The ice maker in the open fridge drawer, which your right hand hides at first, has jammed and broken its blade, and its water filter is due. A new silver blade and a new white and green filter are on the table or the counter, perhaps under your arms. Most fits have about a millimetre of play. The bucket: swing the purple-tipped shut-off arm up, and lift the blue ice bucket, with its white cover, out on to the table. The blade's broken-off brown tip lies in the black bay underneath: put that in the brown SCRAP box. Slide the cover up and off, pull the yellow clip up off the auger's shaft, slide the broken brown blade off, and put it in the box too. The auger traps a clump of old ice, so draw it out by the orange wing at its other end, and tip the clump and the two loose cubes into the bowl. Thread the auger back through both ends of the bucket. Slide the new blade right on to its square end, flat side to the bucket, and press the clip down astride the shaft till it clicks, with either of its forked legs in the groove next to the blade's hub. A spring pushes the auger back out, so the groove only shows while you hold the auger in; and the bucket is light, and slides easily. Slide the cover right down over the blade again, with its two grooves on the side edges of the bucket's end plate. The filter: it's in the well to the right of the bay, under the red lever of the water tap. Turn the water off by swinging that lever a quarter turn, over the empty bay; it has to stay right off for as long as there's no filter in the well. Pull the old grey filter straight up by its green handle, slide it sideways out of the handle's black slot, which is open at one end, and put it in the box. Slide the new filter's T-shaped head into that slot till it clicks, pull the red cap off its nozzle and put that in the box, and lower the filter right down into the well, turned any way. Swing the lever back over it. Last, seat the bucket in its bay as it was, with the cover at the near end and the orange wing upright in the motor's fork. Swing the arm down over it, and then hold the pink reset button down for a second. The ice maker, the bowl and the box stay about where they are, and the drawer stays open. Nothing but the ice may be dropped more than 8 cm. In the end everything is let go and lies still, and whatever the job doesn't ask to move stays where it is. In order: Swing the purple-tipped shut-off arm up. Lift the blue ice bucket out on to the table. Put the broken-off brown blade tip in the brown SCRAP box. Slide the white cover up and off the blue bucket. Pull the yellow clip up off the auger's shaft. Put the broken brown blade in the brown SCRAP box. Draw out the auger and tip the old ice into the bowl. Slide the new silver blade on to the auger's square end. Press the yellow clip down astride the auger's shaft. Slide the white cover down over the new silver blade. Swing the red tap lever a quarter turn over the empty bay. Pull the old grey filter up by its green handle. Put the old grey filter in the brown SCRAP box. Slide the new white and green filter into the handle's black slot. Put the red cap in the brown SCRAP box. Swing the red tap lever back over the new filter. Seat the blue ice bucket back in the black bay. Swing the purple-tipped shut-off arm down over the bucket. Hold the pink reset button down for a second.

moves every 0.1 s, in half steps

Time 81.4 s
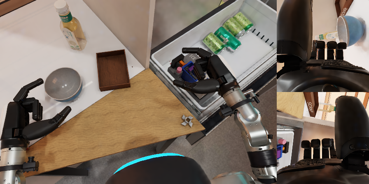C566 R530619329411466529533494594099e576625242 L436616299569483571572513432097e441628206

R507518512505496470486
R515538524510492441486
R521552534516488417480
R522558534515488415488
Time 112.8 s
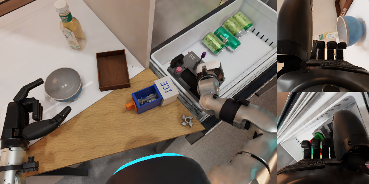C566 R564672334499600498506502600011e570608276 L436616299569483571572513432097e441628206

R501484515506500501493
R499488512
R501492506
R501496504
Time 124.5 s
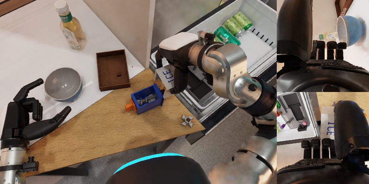C566 R515621319453586480458498591072e570595279 L436616299569483571572513432097e441628206

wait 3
R500494482502474500490
R499488463503446497490
R494482431505422497490
R489478409506412499490
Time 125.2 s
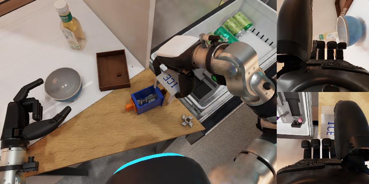C566 R515620311463587468434499575072e573596276 L436616299569483571572513432097e441628206

R485492385504416501490
R481502370502420499490
R472538380501420494490
R466566397500420492490e492530506
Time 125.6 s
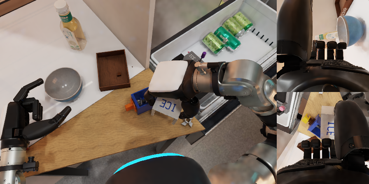C566 R512622292482589457407499536072e575599273 L436616299569483571572513432097e441628206

R476578437497416497490e479546519
R493578463493414502490
R503568486490434506490
R514562493489456501490
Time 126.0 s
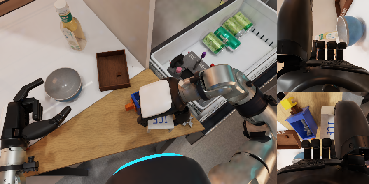C566 R510634286500588452400497494072e570607277 L436616299569483571572513432097e441628206

R512538493492478498490
R505518489494488499490
R501506486496494501490
R499504485496496501490
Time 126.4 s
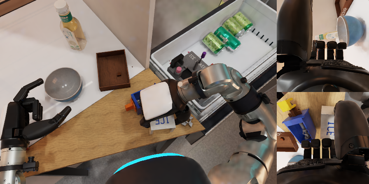C566 R512638286504587452401499489072e569609277 L436616299569483571572513432097e441628206

R497502487495496503490
R497500489495496503490
R497500489495496503490
R496498491
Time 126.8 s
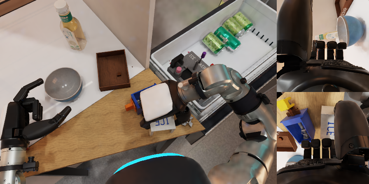C566 R512638285504587451401498488072e569609277 L436616299569483571572513432097e441628206

R498500493e504492499
R499500496
hold
hold
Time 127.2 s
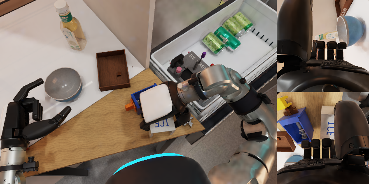C566 R511638284504586450401497487072e570608277 L436616299569483571572513432097e441628206

hold
hold
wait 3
R500510502
R498520501
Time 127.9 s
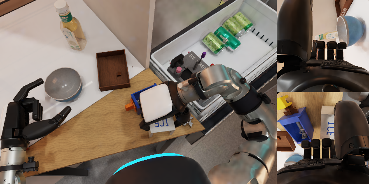C566 R511638284504586450401497487072e570608277 L436616299569483571572513432097e441628206

R497524503
R501524502
R501516502
R502510500
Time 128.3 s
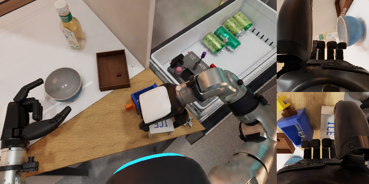C566 R511641285504586450401497487072e569610276 L436616299569483571572513432097e441628206

R500504502502500500527
R500504500502500500527
R500504500500500498515
R500504500500500498506
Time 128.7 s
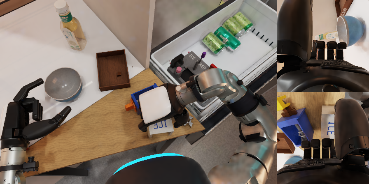C566 R511641285504587450401497487084e569610276 L436616299569483571572513432097e441628206

R502502500500500498505
R502502500500500498505
R500502500500500500505
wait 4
R500470500 L530506503502516525494
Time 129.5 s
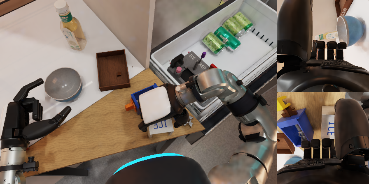C566 R511641285504587451401497487084e569610276 L437616299570484570572514432097e441628207

R502442500 L560512507506532551494
R497426503499518496492 L582520508508544570492
R495430505498534493492 L587528505507548572494
R492444517500558490484 L586530503507548572492
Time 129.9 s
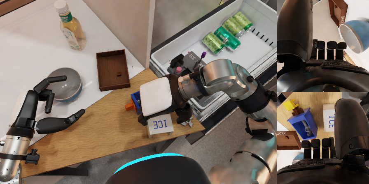C566 R511630287501587451400501499081e571602278 L450617301586511550542540418087e436626213

R487450528502572490486 L584532502507548572494
R486466542509580490481 L582534502509548572492
R489476555513582491488 L580536501509550570495
R499496572516584492483 L576538500508550568493
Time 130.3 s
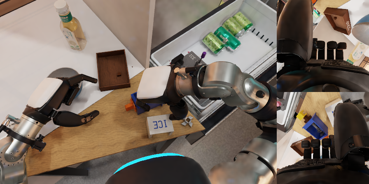C566 R508624293487590459409506540054e572594277 L465620302585547525495555416075e432622223

R508506584520584493488 L575540498508550568495
R526520603527584490493 L573542497508550568500
R537526618533580490500 L571542497508552568500
R551530626538574487500 L567544496508552566500
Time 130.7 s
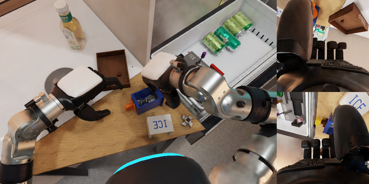C566 R510628307480595476432504573044e569592280 L477624302567574508453551428070e430618236

R559528628543570484500 L567546496507552565500
R544514591532546487500 L565548497507552565500
R526500554522524493500e490488508 L563546497507552565500
R512488526513510499500e498484500 L535534498502532542500
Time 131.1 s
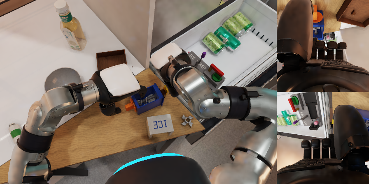C566 R518633322484599497456496590044e565592283 L491630302531595497414527457070e435613254

R504488516510504500500 L510522500499512520500
R501490511506502501500 L495508503
R501488513508502502500 L499498504
R499486512508502502500 L499496504
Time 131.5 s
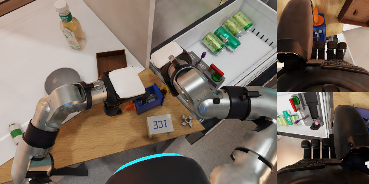C566 R518632322484599498456495590044e565591282 L491633301525597495411521459070e436612256

R500488510506502501500 L501494506
R501494506 L501494506
L501496504
hold
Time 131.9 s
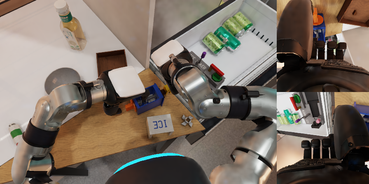C566 R518631323484599500457493590044e565591282 L491632302525597495411521459070e436612256

hold
R504518491
R508538483
R509546482
R504544484
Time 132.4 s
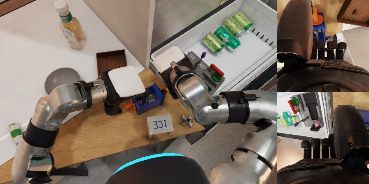C566 R520637321483599500458493590044e566593282 L491632302525597495411521459070e437612256

R502534492500498498500
R499532494
R499530496
R497530495
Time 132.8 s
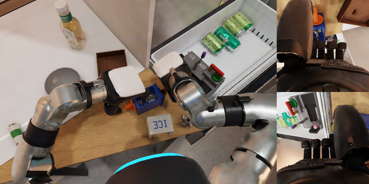C566 R520642321484599501457493590044e566595282 L491632302525597496411521459070e437612256

R499522496
R499512496
R499506496
R499506496
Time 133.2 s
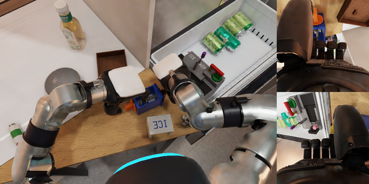C566 R520643321484599501457492590044e566596282 L491632302525597496411521459070e437612256

R499506496498500500468
R499506496498500500468
R499504496498500500490
R499504496498498500493
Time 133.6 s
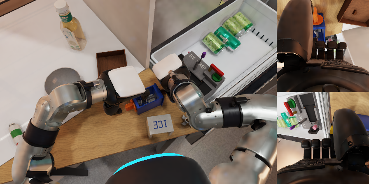C566 R520643321484599501457492590021e566597282 L491632302525597496411521459070e437612256

R499502496498498500493
R499502498498498500493
hold
hold
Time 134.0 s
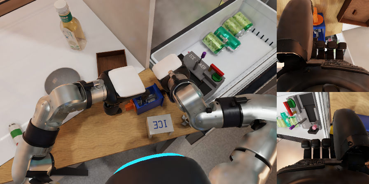C566 R520643321484599500457493590020e566597282 L491632302525597496411521459070e437612256

hold
hold
L494514509
L489530518502500499500
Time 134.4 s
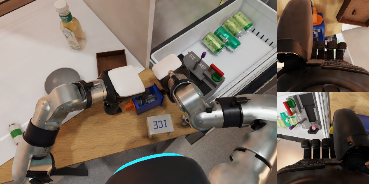C566 R519644321484599500457493590020e566597282 L491633303526597496412522459070e437612256

L492542515
L494546507
L498528501
L499514498
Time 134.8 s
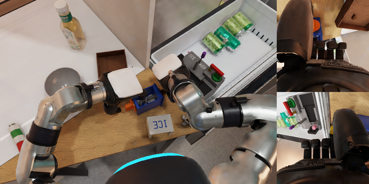C566 R519644321484599500457493590020e566597282 L490639304526597497412523458070e437615256

L501508496500502502477
L501510496498502501477
R502502499 L501512496498502500470
R504500501 L501514496498502500480
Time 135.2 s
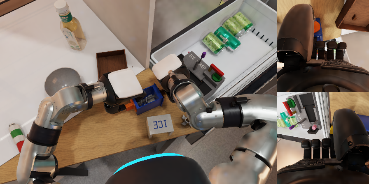C566 R519644321484599500457493590020e566597282 L490639304526597497412522459038e437615256

R504502501 L501510496500502500489
R504502501 L499510496500500500489
L499510496498500501489
L501510494
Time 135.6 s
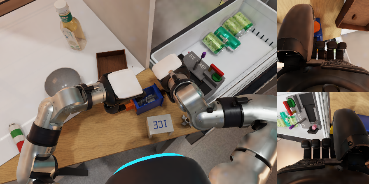C566 R519643321484599500456493590020e567596282 L490639305526597498412523459038e437615255

R504502499 L499510496
L501510496
L501510496
L499510496
L499510496
L499510496
R502490500 L501510494
R502478500 L501510496
R500466500 L501510496
